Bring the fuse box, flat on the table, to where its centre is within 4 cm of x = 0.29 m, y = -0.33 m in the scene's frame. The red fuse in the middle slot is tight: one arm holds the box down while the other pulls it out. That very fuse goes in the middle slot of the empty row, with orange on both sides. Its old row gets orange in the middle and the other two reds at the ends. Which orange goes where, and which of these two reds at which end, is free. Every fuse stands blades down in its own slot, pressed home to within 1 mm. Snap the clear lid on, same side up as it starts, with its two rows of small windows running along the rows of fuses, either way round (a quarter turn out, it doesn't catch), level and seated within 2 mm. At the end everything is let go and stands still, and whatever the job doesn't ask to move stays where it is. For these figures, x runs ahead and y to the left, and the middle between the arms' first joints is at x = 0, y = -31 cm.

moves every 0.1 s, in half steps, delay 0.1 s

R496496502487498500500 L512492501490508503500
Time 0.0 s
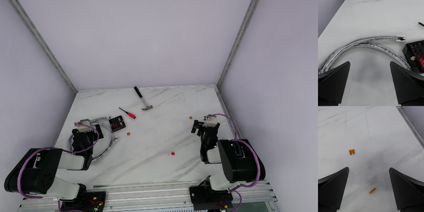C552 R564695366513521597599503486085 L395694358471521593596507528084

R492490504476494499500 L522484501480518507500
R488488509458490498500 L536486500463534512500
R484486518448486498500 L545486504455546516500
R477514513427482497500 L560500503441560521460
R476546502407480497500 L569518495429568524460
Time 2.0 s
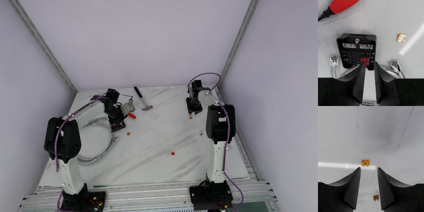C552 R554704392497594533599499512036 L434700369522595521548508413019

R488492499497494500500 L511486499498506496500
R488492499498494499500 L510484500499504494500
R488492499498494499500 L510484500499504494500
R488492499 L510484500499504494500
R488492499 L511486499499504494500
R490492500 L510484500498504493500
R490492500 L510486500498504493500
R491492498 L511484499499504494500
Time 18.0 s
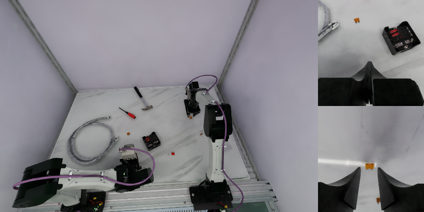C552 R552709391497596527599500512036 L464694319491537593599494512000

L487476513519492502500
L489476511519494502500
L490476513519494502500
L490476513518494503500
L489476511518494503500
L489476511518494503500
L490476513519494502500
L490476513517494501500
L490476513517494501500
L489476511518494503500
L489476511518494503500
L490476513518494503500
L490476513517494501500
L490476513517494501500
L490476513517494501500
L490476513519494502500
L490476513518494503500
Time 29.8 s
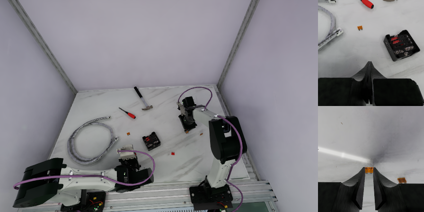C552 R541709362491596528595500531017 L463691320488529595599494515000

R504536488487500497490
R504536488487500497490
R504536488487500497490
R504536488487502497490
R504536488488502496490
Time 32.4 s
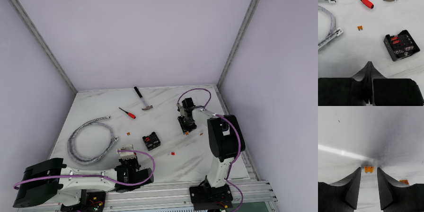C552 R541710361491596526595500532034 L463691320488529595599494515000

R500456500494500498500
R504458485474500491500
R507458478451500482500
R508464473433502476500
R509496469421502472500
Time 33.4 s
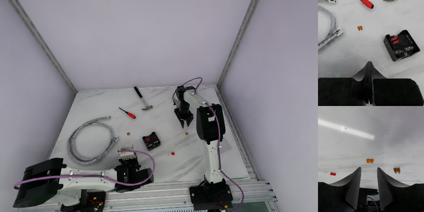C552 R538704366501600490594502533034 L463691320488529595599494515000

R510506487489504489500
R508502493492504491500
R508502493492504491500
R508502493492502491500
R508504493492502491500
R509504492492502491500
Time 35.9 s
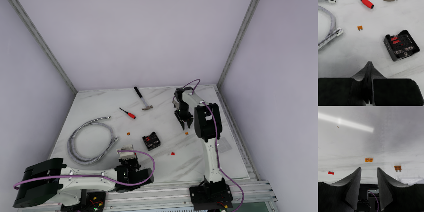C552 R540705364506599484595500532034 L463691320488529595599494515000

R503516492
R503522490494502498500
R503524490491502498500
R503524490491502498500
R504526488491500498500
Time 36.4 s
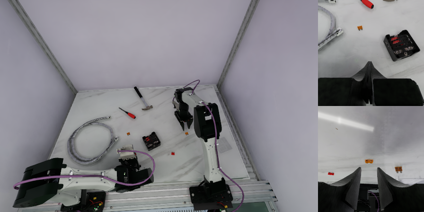C552 R540707364506598482595500532034 L463691320488529595599494515000

R503524490491500498500
R504516491
R504518491494500498500
R503518490494500498500
R503518490494500498500
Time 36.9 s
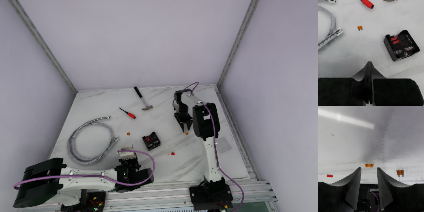C552 R540710363507597479595500532034 L463691320488529595599494515000

R503520490493500500500
R504520488493500500500
R504520488493500500500
R504518488493500500500
R504520488493500500500
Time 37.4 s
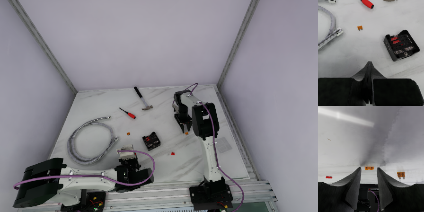C552 R540712362508597476595500532034 L463691320488529595599494515000

R504520488493500500500
R504520488493500500500
R504522488491500498500
R504526485491500498500
R500500500500500500500
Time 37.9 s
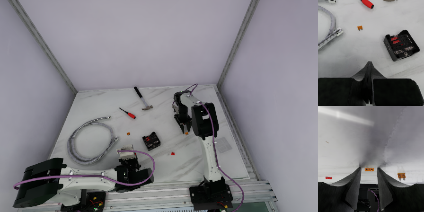C552 R540713362508597475595500532034 L463691320488529595599494515000

hold
hold
hold
R500500500500500500466
R500500500500500500466
R500502500500500500478
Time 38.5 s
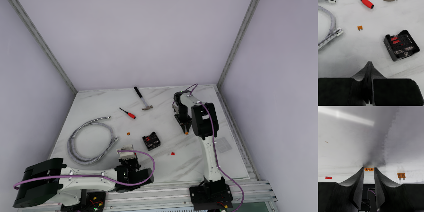C552 R540713362508597475595500532020 L463691320488529595599494515000

R500502500500500500483
R500502500500500500483
R500502500500500500483
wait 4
R498490503503500502490
R498478506508500503490
R497468510510500503490
R496456515515500504490
R482438517524500508490
R470418520531500512490
R451410525551500522490
R437416530567500528490
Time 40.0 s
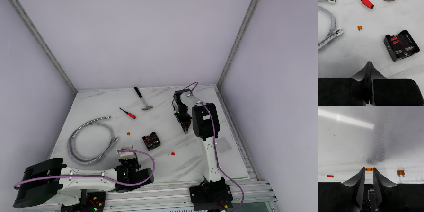C552 R539708363507598482595499532017 L463691320488529595599494515000

R414420527582500538490
R392420536594500545490
R370416539604500549490
R356410541607500551490
R351410540609500556490
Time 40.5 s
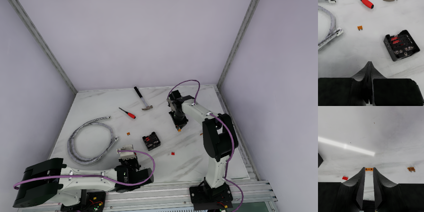C552 R525697359491597523594500535017 L463691320488529595599494515000

R354408539609502556490
R364414529604502555490
R369410526603502556490
R385416522599502555490
R398418518593502556490
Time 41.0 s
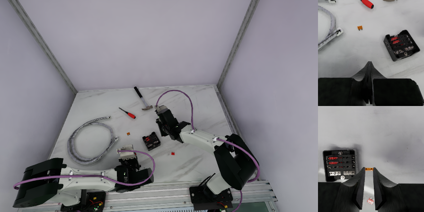C552 R500692354468569564590502543017 L463691320488529595599494515000

R419416521586504556490
R434414520581504555490
R453468512558504537490
R470526497534502518490
R483520499521502511490
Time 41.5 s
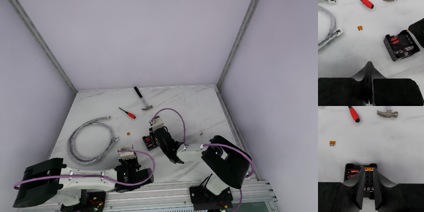C552 R488694351455537582588503547017 L463691320488529595599494515000

R491490506519502512490
R495460514519502515490
R497462510516502512490
R500468507513500510490
R501472506513500510490
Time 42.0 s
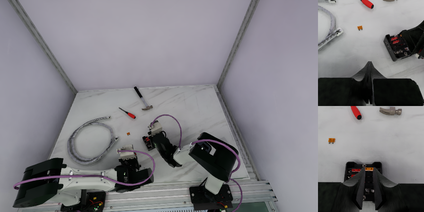C552 R486698351455533583588502547017 L463691320488529595599494515000

R501474506511500509490
R501474506511500509490
R500474507511500509490
R500474507511500509490
R500474507511500509490
R501474506512500507490
R501474506512500507490
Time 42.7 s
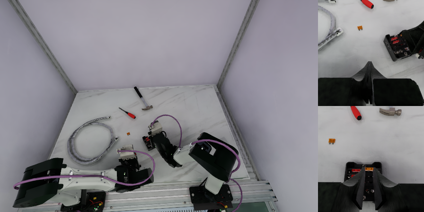C552 R486698351455532583588502547017 L463691320488529595599494515000

R501476506510500507490
R498476506510500507490
R498478506510502507490
R498478506510502507490
R498478506508502506490
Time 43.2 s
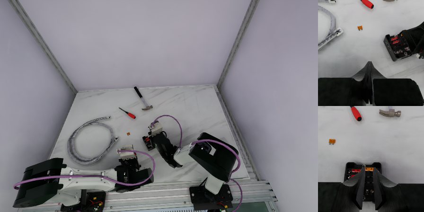C552 R486697351455531584588502547017 L463691320488529595599494515000

R499480504508500506490
R499480504508500506490
R498480503508500506490
R498480503508500506490
R498480503508500506490
R498480503508500506490
R499480504508500506490
R498482503508500506490
R498484503506500505490
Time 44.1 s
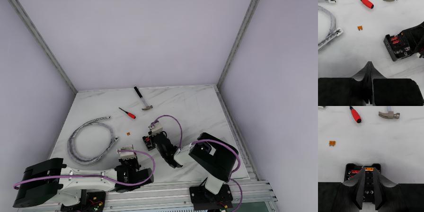C552 R486697351455529584588502547017 L463691320488529595599494515000

R498486503
R499490502
R499492502
R499492502
R500492500
R500494500
R502498501500500500490
R503510502498500499490
R503516502498500496490
R503516502
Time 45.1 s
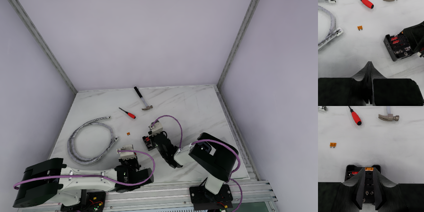C552 R486696351455528585588502547017 L463691320488529595599494515000

R502510504
R502502504
R502500504
R502500504
R501500506
R501498506
R500500503
R501498506
R501498506
R499500504
R502500504
R502500504
R502500504
R502500504
R499500504
R499498504
R499498504
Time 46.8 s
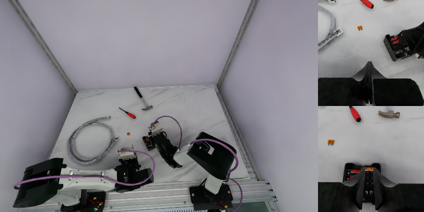C552 R486698351455530584588501547017 L463691320488529595599494515000

R499496504
R499498504
R499496504
R499496504
R499496504
R499496504
R499496504
R499496504
R499500502
R497504500498498499490
R498508499
R498510499
R498514499497498498490
R500514500
R500512500497498498490
R498512499
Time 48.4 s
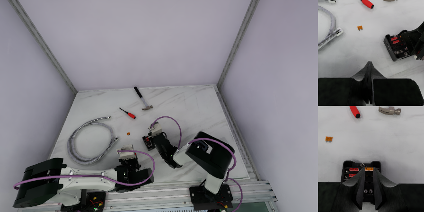C552 R486700351456532584588499547018 L463691320488529595599494515000

R500512497497498498490
R502516497495498496490
R504518495494498495490
R506522492493498492490
R507528490492498491490
R507530490492498491490
R511534489490498490490
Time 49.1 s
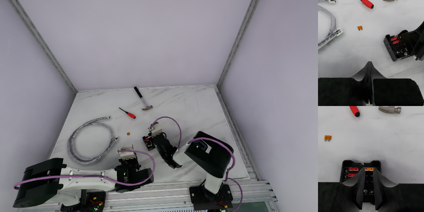C552 R487701351456532584588499547018 L463691320488529595599494515000

R513538487489498489490
R514538485490498487490
R515544484487498485490
R517548481485498483490
R520550480485498483490
R521556479483498482490
R525560477483498479490
R525562477481496478490
R528568473480496477490
R530572470478496476490
R530574470479496474490
R534580468476496472490
R537584465475496471490
R500500500500500500490
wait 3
R501504498498500499514
R501504498498500499509
R501504498498500499508
hold
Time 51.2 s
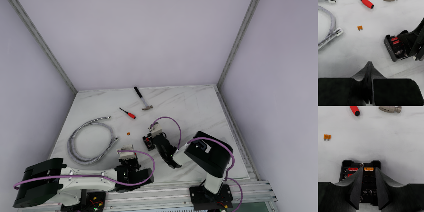C552 R487701351456533584588499547027 L463691320488529595599494515000

hold
hold
hold
hold
hold
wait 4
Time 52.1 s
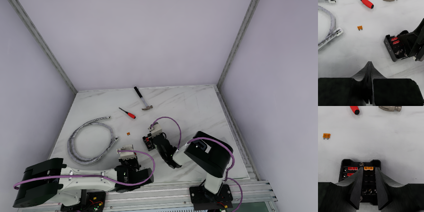C552 R487702351456533583588498547027 L463691320488529595599494515000

hold
R498484503504500505500
R496468505507500508500
R494454505509500512500
R492438507511500516500
R494444501495500504500
R495456494478500493500
R498478486457498480500
R500494477443498472500
R512518461428498462500
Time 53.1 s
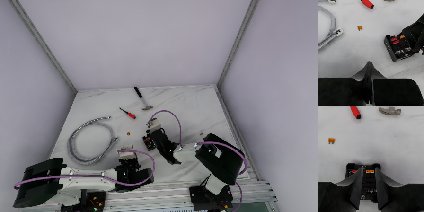C552 R485695351457541581588500547027 L463691320488529595599494515000

R524534443418498455500
R525530434412498453504
R526530429408498452505
R524532430405498450500
R525528428403498449500
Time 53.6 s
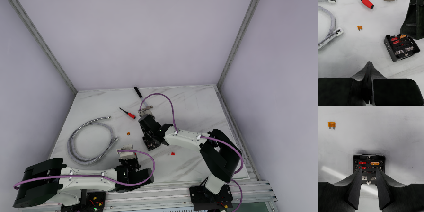C552 R483694349469577556588500548030 L463691320488529595599494515000

R518522441410500453500 L535496530501502498500
R512516451419500458500 L569490561
R505520471438502470500 L603496589
R497524485453502479500 L624500608502504491500
R503516482470502487500 L617522600500506490500
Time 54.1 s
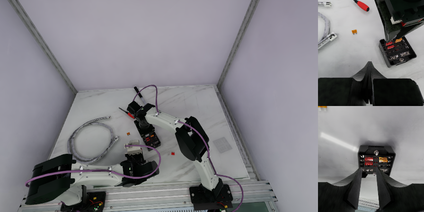C552 R479698348487597520588501548031 L468692326486529595599497516000

R507504480480502493500 L602540588500504493500
R511492479486502495500 L570528556500504493500
R509486482491502498500 L547510534502504491500
R504486488493502500500 L526490515501504488500
R503486490 L520482513501504488500
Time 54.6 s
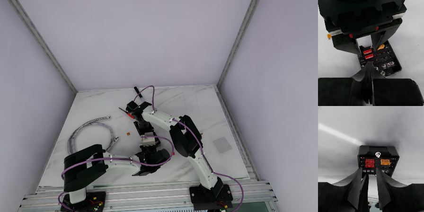C552 R479701347493599510588501548031 L482700340486529595599499515000

R503486490 L519484512501502488500
R503486492 L516484512502502491500
R503486492 L516484512503502490500
R503486492 L516484512503502490500
R502486494 L514484511501502488500
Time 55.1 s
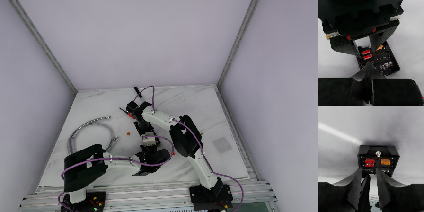C552 R479701347493599509588502548031 L483700340487529595599498515000

R502488494 L513486510500502490500
R502488491 L511486511502500491500
R502486494 L510486510502500491500
R502486494 L510486510502500491500
R500486493 L510486510502500491500
R500486493 L510486510502500491500
R502486494 L510486510502500491500
R502486494 L510486510502500491500
R502488494 L511488509500502493500
R500488493 L511490506500502493500
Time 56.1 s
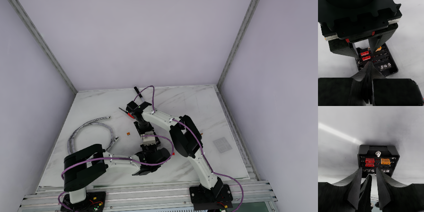C552 R479701347493599509588502548031 L484699341487529595599496515000

R500488493 L506492502
R502488494 L504492501
R502488494 L503492500
R502488494 L503492500
R502488494 L503492500
